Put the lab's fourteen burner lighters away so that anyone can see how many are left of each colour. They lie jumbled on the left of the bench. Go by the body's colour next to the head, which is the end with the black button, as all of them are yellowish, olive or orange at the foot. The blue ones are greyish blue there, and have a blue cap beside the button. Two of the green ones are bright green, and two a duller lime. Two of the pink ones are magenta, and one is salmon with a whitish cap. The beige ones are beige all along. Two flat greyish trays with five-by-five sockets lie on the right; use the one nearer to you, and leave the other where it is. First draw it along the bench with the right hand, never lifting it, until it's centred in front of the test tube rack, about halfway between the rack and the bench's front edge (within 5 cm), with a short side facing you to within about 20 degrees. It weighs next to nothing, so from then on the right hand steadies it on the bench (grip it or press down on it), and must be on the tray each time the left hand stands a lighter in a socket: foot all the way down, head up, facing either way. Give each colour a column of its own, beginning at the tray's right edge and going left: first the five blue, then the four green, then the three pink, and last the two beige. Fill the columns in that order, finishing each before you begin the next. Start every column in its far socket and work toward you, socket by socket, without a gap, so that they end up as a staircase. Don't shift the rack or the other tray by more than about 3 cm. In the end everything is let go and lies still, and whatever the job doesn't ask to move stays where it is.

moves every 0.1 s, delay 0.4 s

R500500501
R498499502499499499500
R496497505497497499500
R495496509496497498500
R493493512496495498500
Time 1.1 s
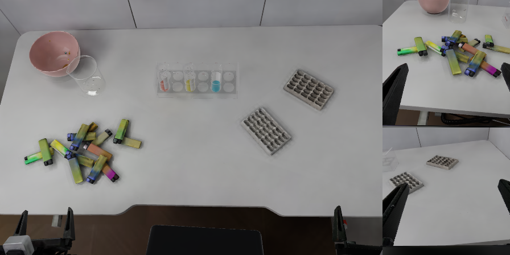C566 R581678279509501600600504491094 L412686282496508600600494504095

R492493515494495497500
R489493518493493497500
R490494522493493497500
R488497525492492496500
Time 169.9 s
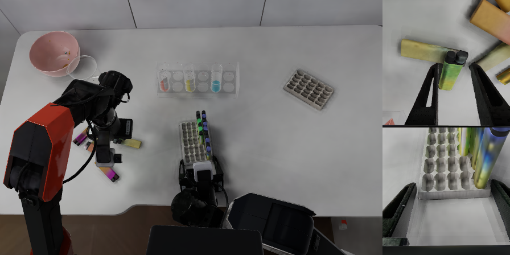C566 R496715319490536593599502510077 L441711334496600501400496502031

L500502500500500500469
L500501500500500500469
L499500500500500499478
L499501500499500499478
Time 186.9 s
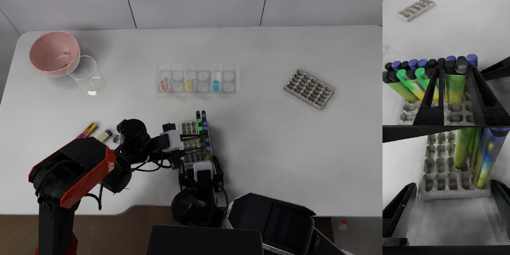C566 R496715319490536593599502510077 L500697324596519519515520403022

L501507500
L501507500
L501507499499499500490
L501507499497499498490
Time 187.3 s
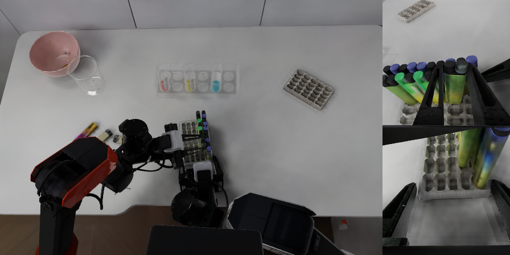C566 R496715319490536593599502510077 L501697324597518519515521403022

L500507498496500498490
L498508501493500498490
L497508504491500497490
L497508504493500498490
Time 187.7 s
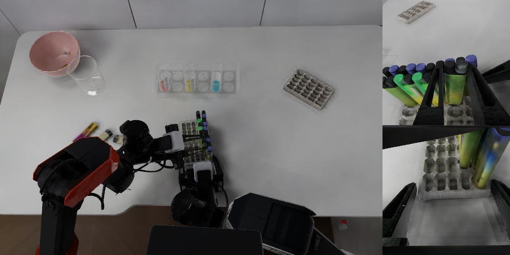C566 R496715319490536593599502510077 L501697324597516520516520403022

L497509504495500499490
L497508504495500499490
L498507503496500499490
L499506502
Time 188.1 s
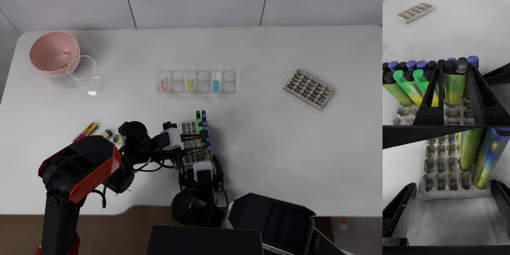C566 R496715319490536593599502510077 L501698325597513519517512402022

L499506501
L499504501
L499504500
L499503500
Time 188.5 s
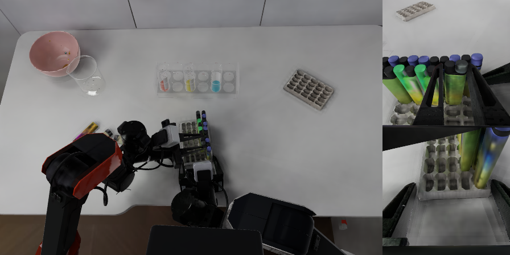C566 R496715319490536593599502510077 L501699326598512518517508402022

L499503500
L500502500
hold
hold
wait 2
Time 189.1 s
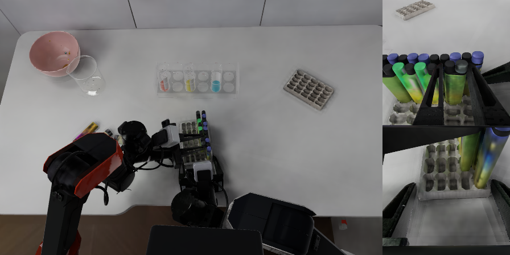C566 R496715319490537593599502510077 L501699326598512518517508402023

hold
L500501500500500501514
hold
hold
L500497501501500499492
L500498501501500499491
L500499500501500500494
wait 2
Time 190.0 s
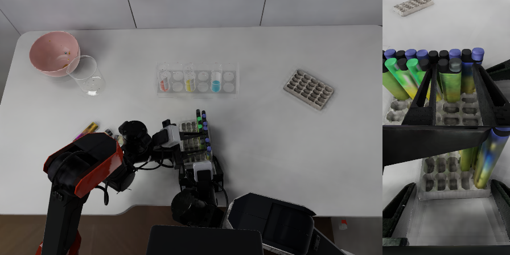C566 R496715319490537593599502510077 L501700326598513518517507402031

hold
L497498500
L494496499
L487494498
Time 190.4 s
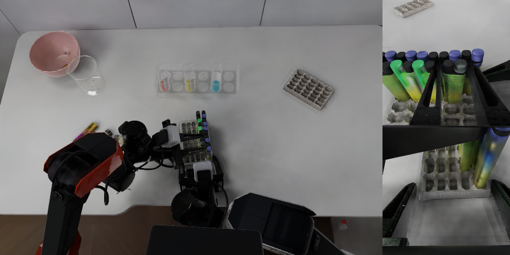C566 R496715319490537593599502510077 L501700326598513517517507402026

L481490498
L478489499494495501500
L478488501487491503500
L478486501485489503500
L479482501486489502500
L479483502487489502500
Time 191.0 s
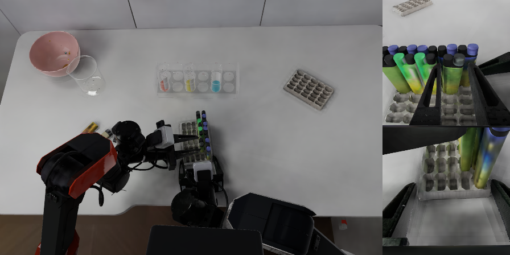C566 R496715319490537593599502510077 L495699324597515518517503402026

L479484502487488502500
L480484503487488502500
L480484503487488502500
L480484504487488502500
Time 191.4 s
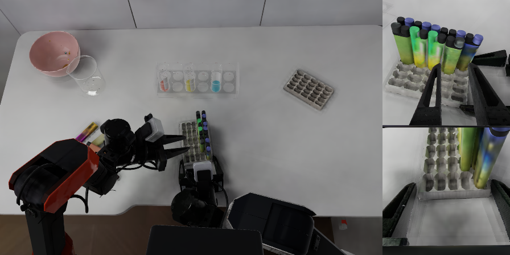C566 R496715319490537593599502510077 L487697325592528527534478409026

L480485504488488502500
L480486505488487502500
L480488504488487502500
L479489504487487502500
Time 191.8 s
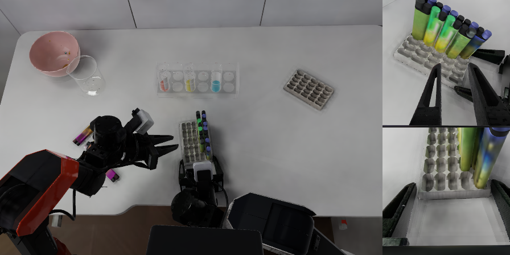C566 R496715319490537593599502510077 L479696325585541534550461423026

L479490504487487503500
L479491505488486503500
L479492504488486502500
L479494504488486502500
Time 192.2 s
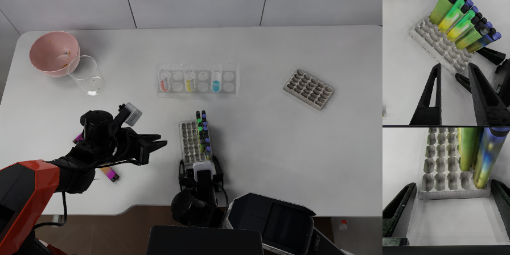C566 R496715319490537593599502510077 L473694326578551537562450440026

L478494504487486503500
L478496504487486503500
L478497504488485503500
L478499504488485503500
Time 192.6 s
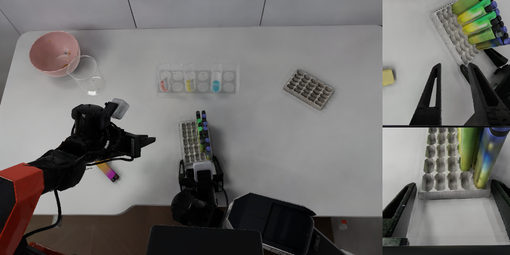C566 R496715319490537593599502510077 L465693327568562540574443463026

L478499504488485503500
L478500504488485504500
L477501504488485504500
L477503504488485504500
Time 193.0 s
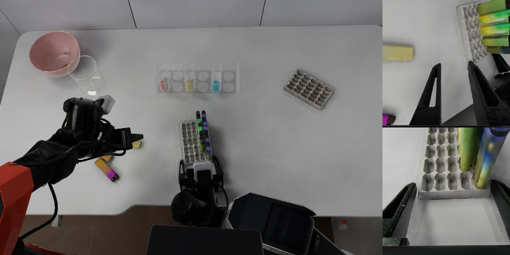C566 R496715319490537593599502510077 L457694327556573539581443490026

L477505504487484504500
L477506503487485504500
L476507504488485504500
L475508504488484504500
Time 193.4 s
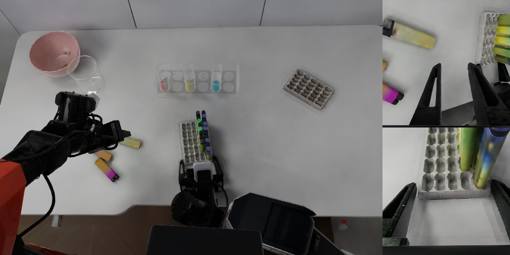C566 R496715319490537593599502510077 L448694328543583535583449520026

L476508503488484505500
L476508503488484505500
L476509503488485505500
L476510503488484505500
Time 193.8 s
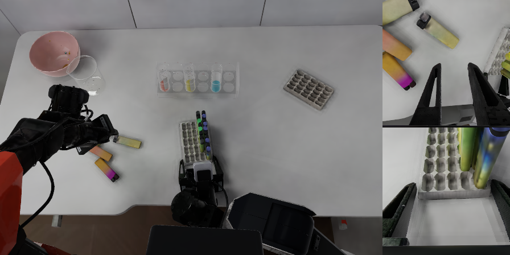C566 R496715319490537593599502510077 L441695329533590530580457542026

L477511503488484505500
L478511503488485505500
L479511503489486505500
L481512502489486505500
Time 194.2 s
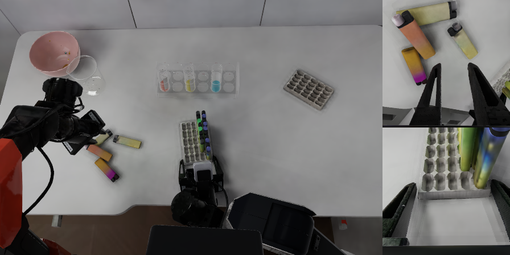C566 R496715319490537593599502510077 L432697329521596521571471564026

L484512501489488504500
L490509501492492503500
L492509502493494503500
L493509501493494503500
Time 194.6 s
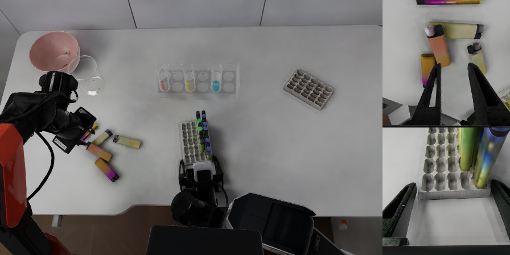C566 R496715319490537593599502510077 L425700330511599510558485580026

L493509501493494503500
L495507501495497502500
L497507501
L498508501
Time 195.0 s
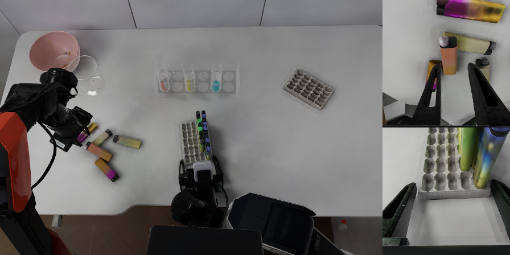C566 R496715319490537593599502510077 L421703330506600502550496586026

L499509500
L499507499
L499504499
L499502500
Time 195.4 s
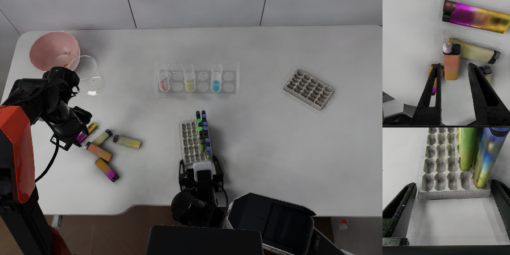C566 R496715319490537593599502510077 L421705330505600498548499588026

hold
hold
hold
hold
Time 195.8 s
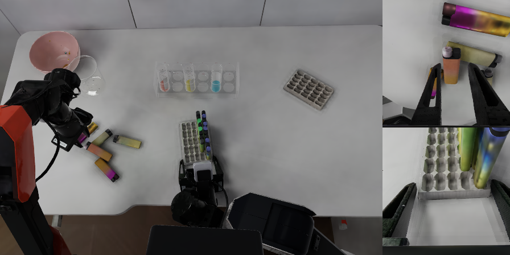C566 R496715319490537593599502510077 L420707330504600498548500588026

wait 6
L501506499501499501500
L503512498502498502500
L503513497
L503511498
L502509499
L502508499
L502505499
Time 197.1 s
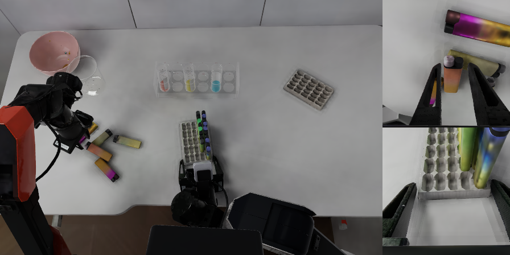C566 R496715319490537593599502510077 L420711330502600498545500589026

L502503500
L502502500500501500475
L503501500500501500475
L502501499500501500479
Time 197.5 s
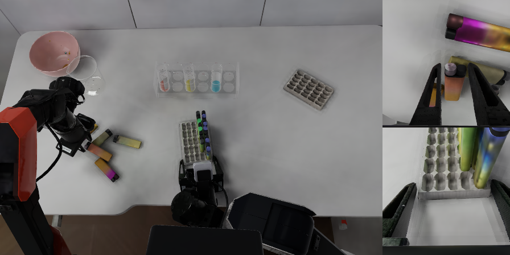C566 R496715319490537593599502510077 L420714330502600499545499589026

L502501499500501500479
L502500499500501500479
L502498500
L502496500
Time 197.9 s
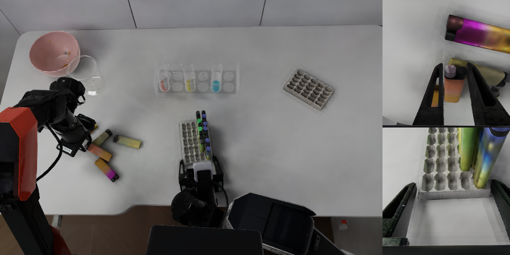C566 R496715319490537593599502510077 L420714330502600500545499589022

L501488500
L500481501
L500473502
L500467503
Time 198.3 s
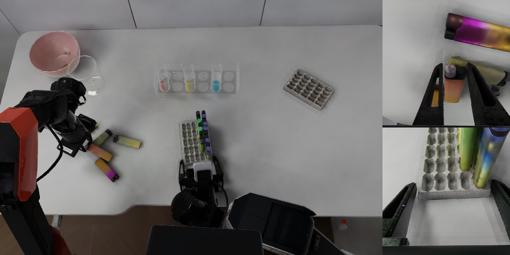C566 R496715319490537593599502510077 L420714329502600499546500589022

L500475503
L500487503
L500495501
L500497500
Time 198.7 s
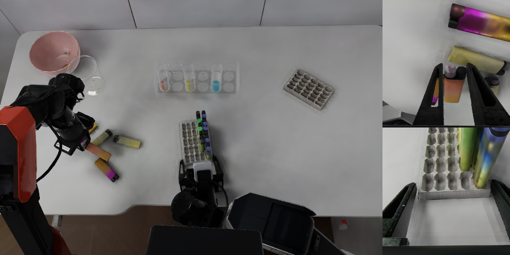C566 R496715319490537593599502510077 L421705329502600497546501589022

L500497500
L500497500
L500497500
L500498500
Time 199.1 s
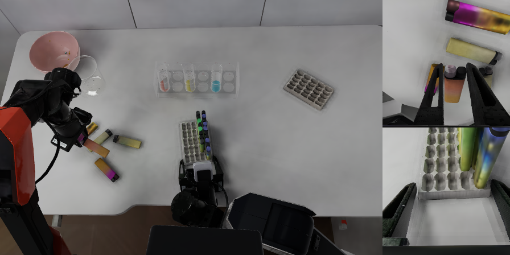C566 R496715319490537593599502510077 L421704329502600498546501589022

hold
hold
hold
hold
hold
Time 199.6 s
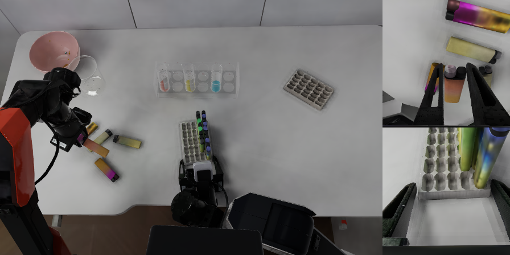C566 R496715319490537593599502510077 L421703329503600499547500588022

L504497501502505497490
L509494502505510495490
L514491502508513494490
L518489502509514494490
L521487502510515494490
L522487502511516494490
L522487502512516494490
L522486502512516494490
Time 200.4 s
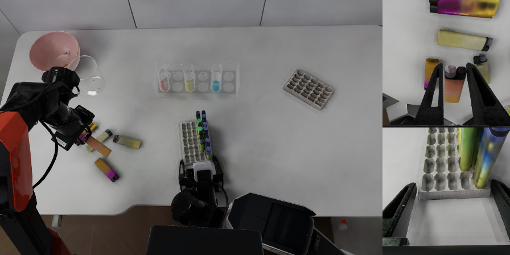C566 R496715319490537593599502510077 L425701331510599506560489580022

L522487502512516494490
L521487502512516495490
L520488501512516495490
L521489501512516495490
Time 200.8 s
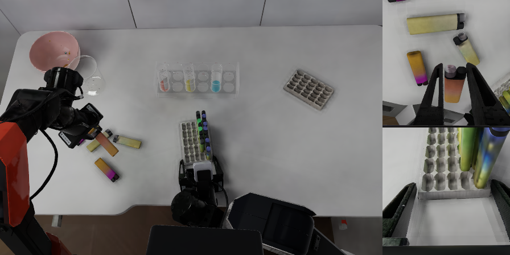C566 R496715319490537593599502510077 L433696332522596518574472561022

L520490501512515496490
L520490501512515496490
L520491501513516496490
L520492501513516496490
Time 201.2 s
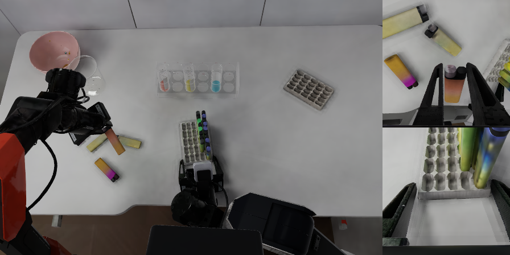C566 R496715319490537593599502510077 L441692334534590527582458538022

L520493500513515497490
L519494500513515497490
L519495500513515497490
L519496501513515497490
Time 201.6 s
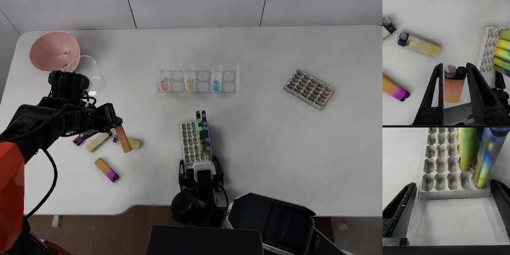C566 R496715319490537593599502510077 L449688335545583534585449511022

L519497500513515497490
L519498500513514498490
L518500500513514498490
L519500500514514498490
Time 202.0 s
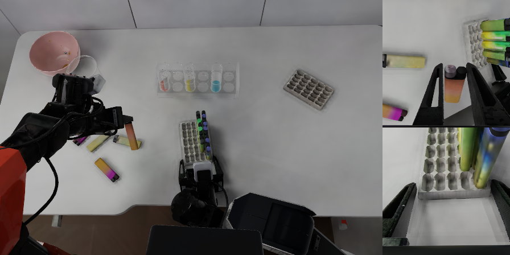C566 R496715319490537593599502510077 L457685336558572539582446479022

L518502500514514498490
L519503500513514498490
L518505500513513498490
L518507501513513498490
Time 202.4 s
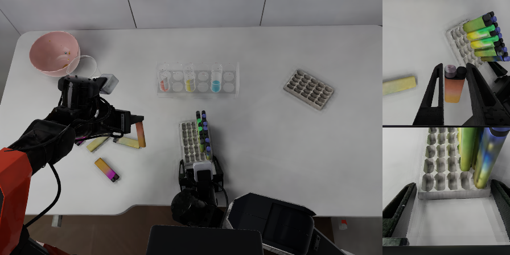C566 R496715319490537593599502510077 L464684337567562541573451453022

L518509500513513499490
L518510501513513499490
L519512500513513498490
L519513501513513498490
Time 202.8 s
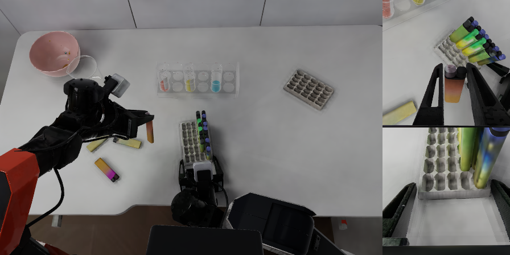C566 R496715319490537593599502510077 L470683337576552540562460433022

L518514500513513499490
L518514500513512499490
L519515500513512499490
L519516500513512499490
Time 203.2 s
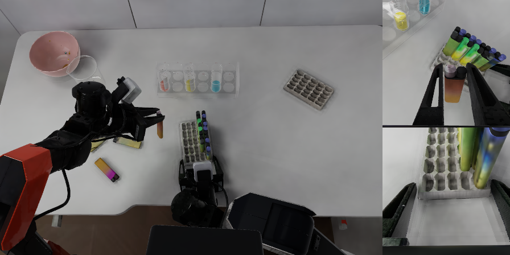C566 R496715319490537593599502510077 L476684338584540536548476416022

L519518500512512499490
L519518500513512499490
L512516500507507499490
L510516500505506499490
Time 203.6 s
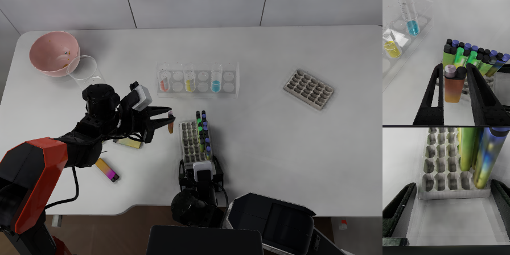C566 R496715319490537593599502510077 L483685339591530529532495405022

L511513500508507499490
L511513500508507500490
L507512500503504500490
L506510501
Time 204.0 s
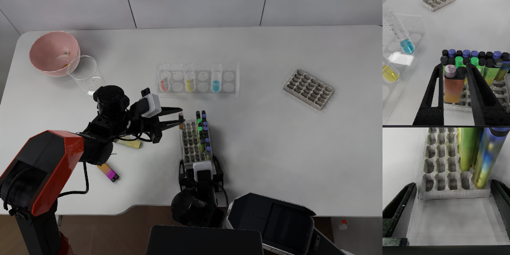C566 R496715319490537593599502510077 L489688339595523522520512403022

L506509501
L507509502
L507509502
L507508502
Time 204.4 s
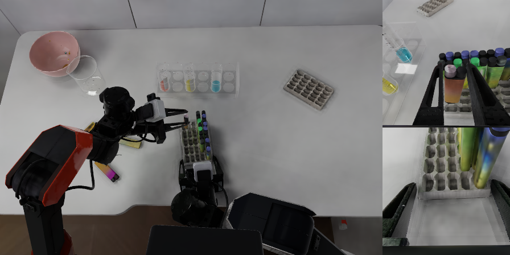C566 R496715319490537593599502510077 L491691339596522519516518403022

L505507501
L503505500
L501504500
L501503500
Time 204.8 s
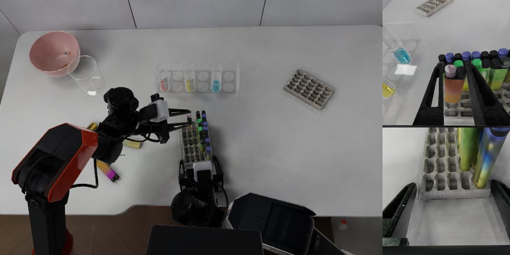C566 R496715319490537593599502510077 L493693340596522519515517403022

L501503500
L501503500
L500502500
hold
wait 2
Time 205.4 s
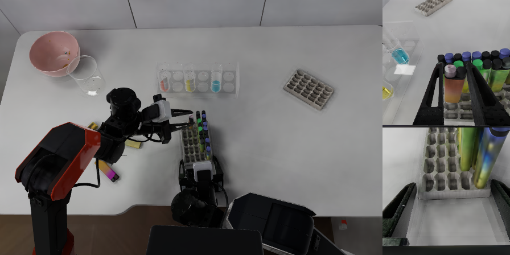C566 R496715319490537593599502510077 L494693340596522518515517403022

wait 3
L504504502500500503490
L508508504501500505490
L507507503501501503490
L504506500
L501506500
L501507499
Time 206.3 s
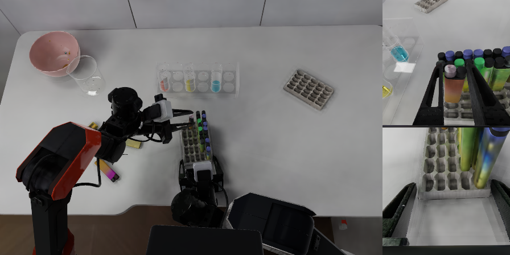C566 R496715319490537593599502510077 L495695341595525519515518403022

L501507499
L502507499
L502506498
L501504497499500500490
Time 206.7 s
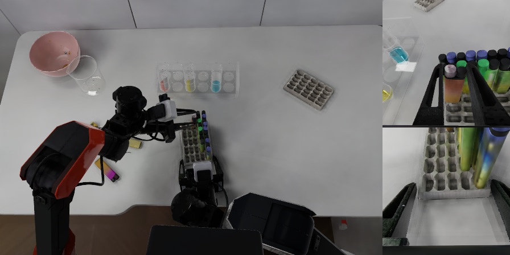C566 R496715319490537593599502510077 L496696341595525519514519403022

L500505497497500499490
L500505497496500498490
L499506500494500497490
L498507503491500497490
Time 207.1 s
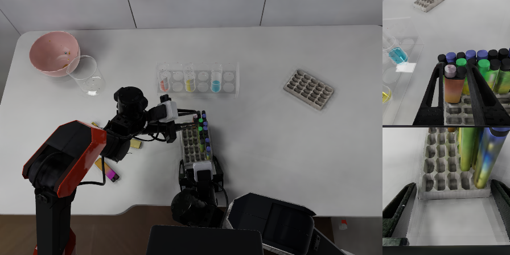C566 R496715319490537593599502510077 L496696341595524519514520403022

L497506504493500498490
L497505503495501498490
L497504503495501497490
L498504502497500498490
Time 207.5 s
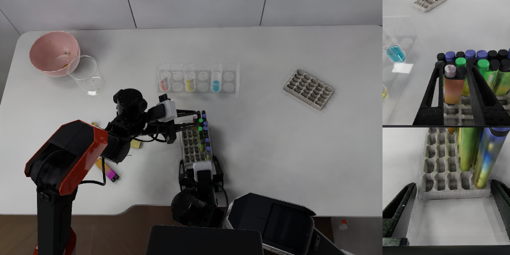C566 R496715319490537593599502510077 L496697342596522518516511402022

L499504501
L499503500
L499502500
L499502500
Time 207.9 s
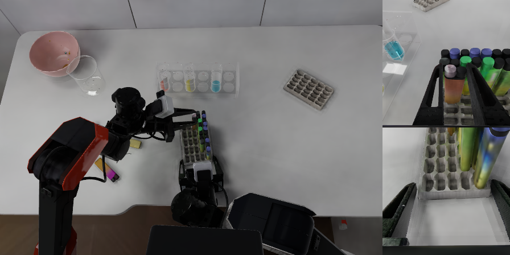C566 R496715319490537593599502510077 L495698342597519517516506401022

L499502500
L500502500
hold
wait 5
L500501500499500501514
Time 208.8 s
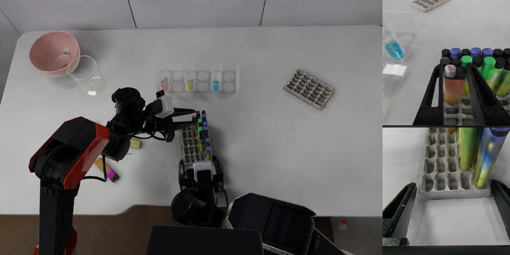C566 R496715319490537593599502510077 L496698342597519517516507401023

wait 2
L500495501502500499492
L500495501502500499491
L500497500501500499494
L500497500
hold
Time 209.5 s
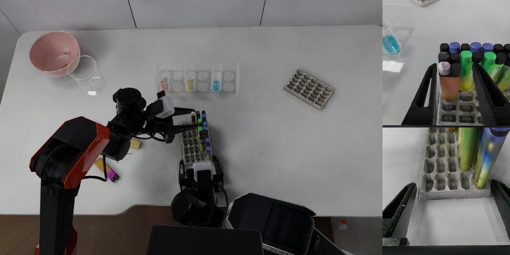C566 R496715319490537593599502510077 L495699342597521516516505401031

hold
L497498499
L494497499
L487493498
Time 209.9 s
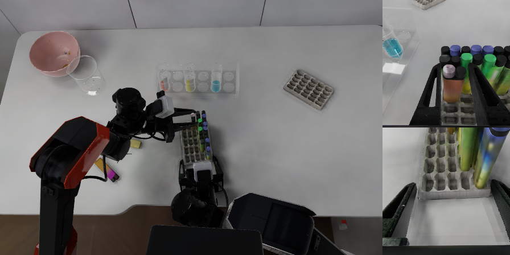C566 R496715319490537593599502510077 L496699342597520516516506401026

L481489498
L478488497503499504500
L477488495505499509500
L477487493506499511500
L477485493508499512500
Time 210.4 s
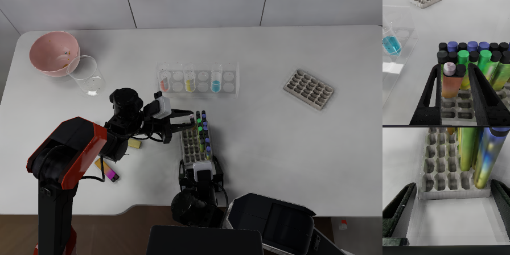C566 R496715319490537593599502510077 L492698341597520515515504401026

L477485492510499513500
L477486491511499514500
L477488489511501515500
L478490488510502516500
